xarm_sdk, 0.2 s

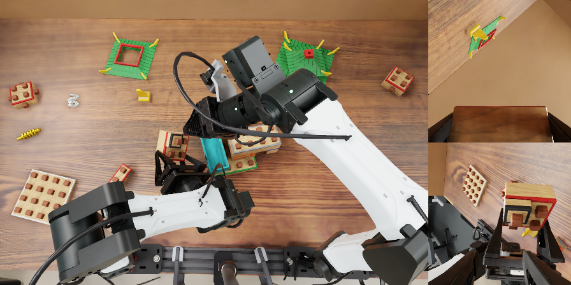R 237 60 273, -2 72 -69, 26 -66 -70, 33. L 221 125 155, 82 51 -26, -21 69 69, 63. Camera -7 14 837, 36 2 -93, 2 -100 -1
right.set_servo_cartesian([236.8, 60.1, 272.9, -134.4, -10.0, 11.3])
right.set_gripper_position(295)
left.set_servo_cartesian([221.1, 124.5, 155.5, 111.0, 42.3, 136.4])
left.set_gripper_position(566)

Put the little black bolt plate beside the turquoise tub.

right.set_servo_cartesian([237.5, 76.2, 231.9, -136.1, -5.6, 11.0])
left.set_servo_cartesian([221.1, 124.5, 155.5, 111.0, 42.4, 136.4])
left.set_gripper_position(201)
